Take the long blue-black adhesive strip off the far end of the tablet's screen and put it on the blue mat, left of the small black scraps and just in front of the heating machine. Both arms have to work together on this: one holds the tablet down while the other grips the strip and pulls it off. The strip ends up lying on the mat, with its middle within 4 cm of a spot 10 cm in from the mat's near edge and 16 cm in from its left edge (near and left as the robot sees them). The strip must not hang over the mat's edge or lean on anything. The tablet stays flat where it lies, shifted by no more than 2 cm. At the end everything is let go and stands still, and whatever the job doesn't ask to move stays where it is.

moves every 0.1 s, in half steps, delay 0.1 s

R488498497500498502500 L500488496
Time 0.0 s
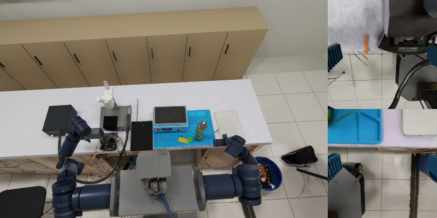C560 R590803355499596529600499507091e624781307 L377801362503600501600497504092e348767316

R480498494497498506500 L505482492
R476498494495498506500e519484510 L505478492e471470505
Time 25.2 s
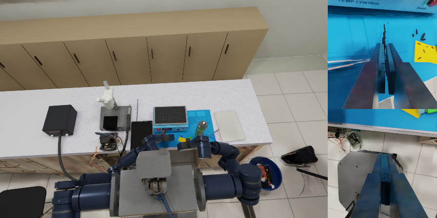C560 R528804347479597515597519517000e596774331 L502819375542582537590459487003e420781306

R523494494e521488508 L522506502
R527492494e529486509 L524506504
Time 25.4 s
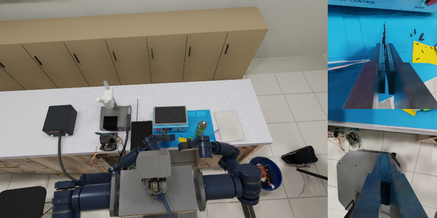C560 R530804346479597514597518516000e597774332 L504820376542583537590459487003e421780306

R526490496 L524506504
R516494497 L516504503
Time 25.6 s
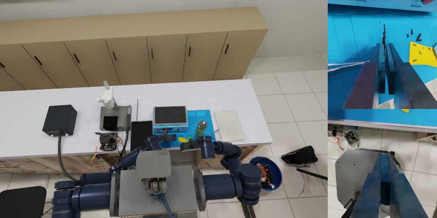C560 R533803345480597514597518516000e600773332 L507821376542583537590459487003e422779306

R506500501 L516506503
L522510506
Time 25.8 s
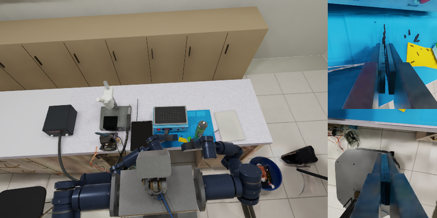C560 R534803345480597514597518516000e601773332 L508822376542583537590459487003e423778306

Re507488509 L516508505e501490512
Re509486511 L506506503e493498509
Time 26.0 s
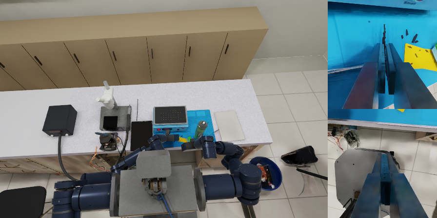C560 R534803345480597514597518516000e602772332 L511822377543582537590459487003e424777307

L502506500
L500508500
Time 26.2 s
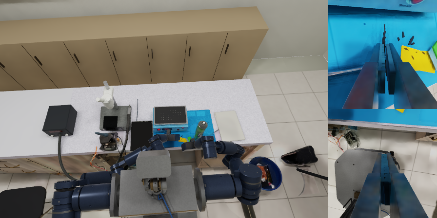C560 R535803345480597514597518516000e602771333 L512822377543582538590459487003e424777308

L500506500
L500502500500498500513
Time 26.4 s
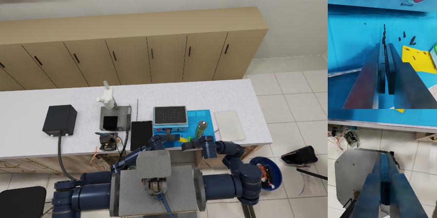C560 R535803345480597514597518516000e602771333 L512823377543582538590459486003e424777308

L500500500500498500513
hold
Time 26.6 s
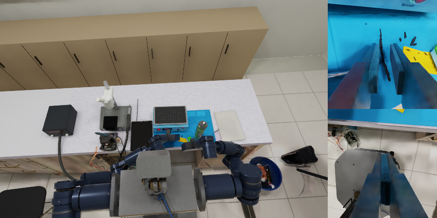C560 R534803345480597514597518516000e603771333 L512823377543582538590459487014e424777308

hold
hold
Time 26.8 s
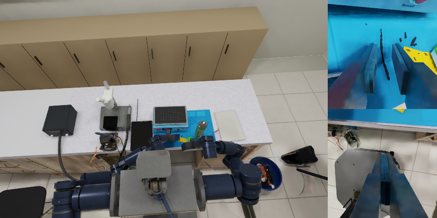C560 R534803345480597514597518516000e603771333 L511823377543582538590459487016e424777308

hold
L498496500
L496492498
L493486493
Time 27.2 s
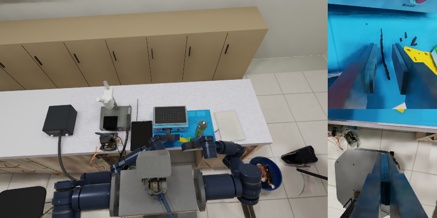C560 R534803345480597514597518516000e603771333 L511823377543582538590459487016e424777308

L491482491
Re505490508 L491484493
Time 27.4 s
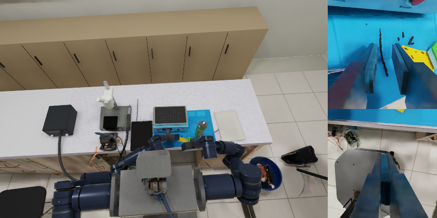C560 R534803345480597514597518516000e603771333 L511821377543582538590459487016e424777308

Re505490508 L493486493
L493488493
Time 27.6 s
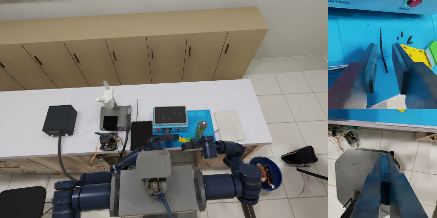C560 R534803345480597514597518516000e603770334 L510819376543582538590459488016e423777307

L494490495
L494490495
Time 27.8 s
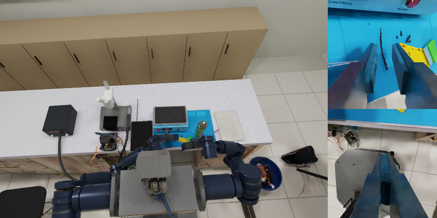C560 R534803345480597514597518516000e604770334 L509818375543582538590459488016e423778307

L494490495
L496490496
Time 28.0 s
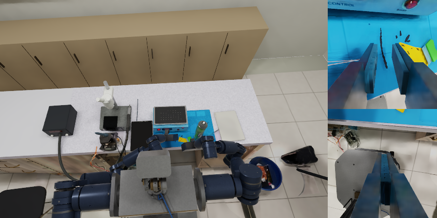C560 R534803345480597514597518516000e604770334 L508817375543582539590459488016e423778307

L496492496
L496492498
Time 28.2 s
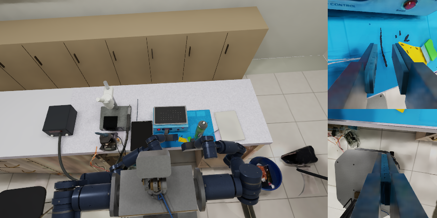C560 R534803345480597514597518516000e604770334 L508815374543582539590459488016e423778307

L496494498
L496494498
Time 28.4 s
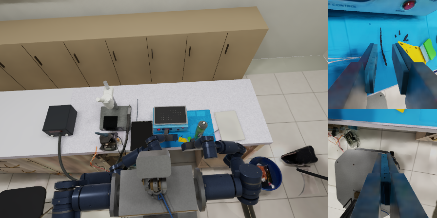C560 R534803345480597514597518516000e604770334 L508815374543582539590459488016e423778307

L496494498
L498496498
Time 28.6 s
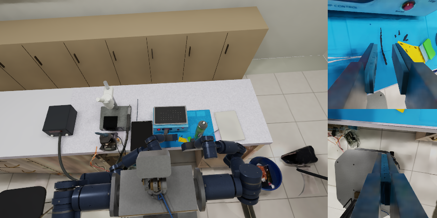C560 R534803345480597514597518516000e604770334 L507814374542582539590459488016e423778307

L498496498
L496496498
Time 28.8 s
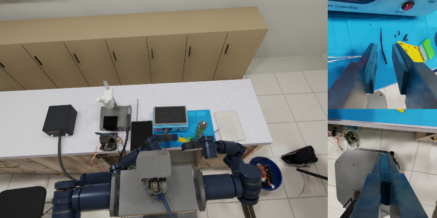C560 R534803345480597514597518516000e604770334 L507814374542582539590459488016e423778307

L498496498
L498496498
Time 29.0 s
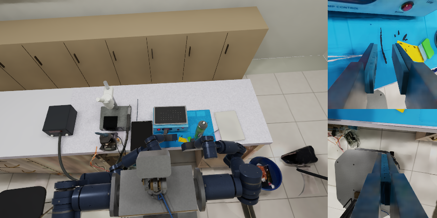C560 R534803345480597514597518516000e604770334 L507813374542582539590459488016e423778307

L498496498
L498498498
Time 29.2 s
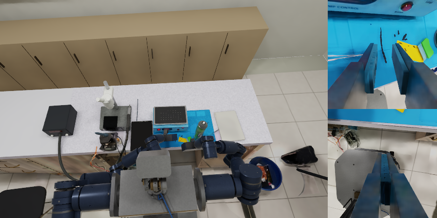C560 R534803345480597514597518516000e604770334 L507813373542582539590459488016e423778307

L498498498
L498496498
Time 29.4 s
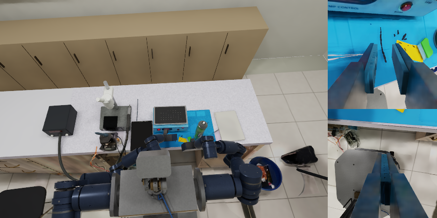C560 R534803345480597514597518516000e604770334 L506812373542582539590459488016e423778307

L498496498
L498496498
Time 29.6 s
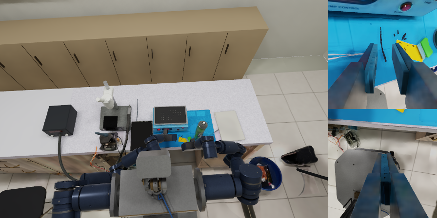C560 R534803345480597514597518516000e604770334 L506812373542582539590459488016e423778307

hold
hold
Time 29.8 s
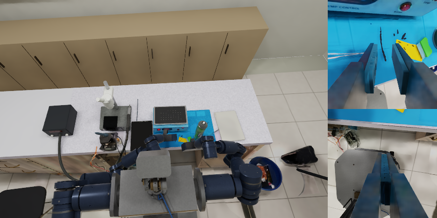C560 R534803345480597514597518516000e604770334 L506812373542582539590459488016e423778307

hold
hold
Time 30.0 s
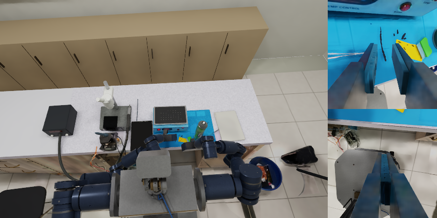C560 R534803345480597514597518516000e604770334 L506811373542582539590459488016e423778307

hold
hold
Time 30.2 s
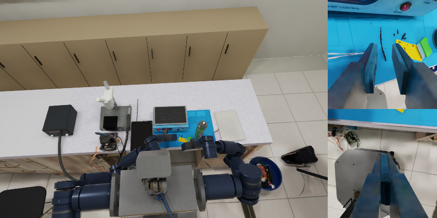C560 R534803345480597514597518516000e604770334 L506811373542582539590459488016e423778307

hold
hold
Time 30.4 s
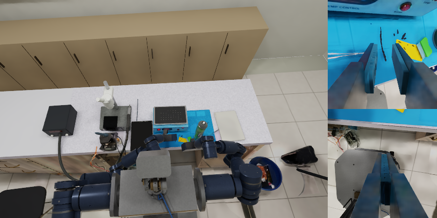C560 R534803345480597514597518516000e604770334 L506812373542582539590459488016e423778307

hold
hold
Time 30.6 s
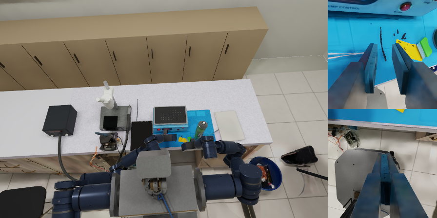C560 R534803345480597514597518516000e604770334 L506812373542582539590459488016e423778307

hold
hold
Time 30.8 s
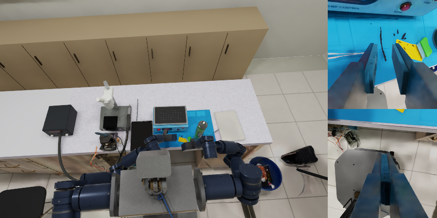C560 R534803345480597514597518516000e604770334 L506811373542582539590459488016e423778307

hold
hold
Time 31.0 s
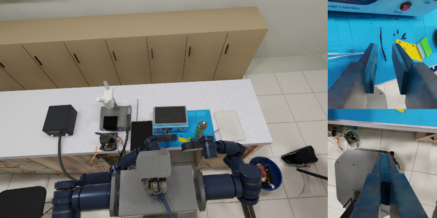C560 R534803345480597514597518516000e604770334 L506811373542582539590459488016e423778307

done
